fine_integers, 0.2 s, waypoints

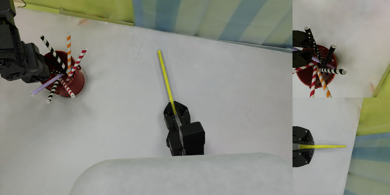R 306 -5 34, 74 34 -58, 42 -91 0, 7. L 290 337 105, 0 0 -100, 48 -88 0, 2. Camera 157 37 887, 18 4 -98, 22 -98 0
30583,-520,3375,-25718,-5588,-13185,680,29039,33737,10492,-30430,-7692,-40,197

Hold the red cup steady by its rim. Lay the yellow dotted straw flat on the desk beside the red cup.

30201,-541,2681,-25729,-5673,-13098,352,29061,33753,10496,-30418,-7704,-42,0
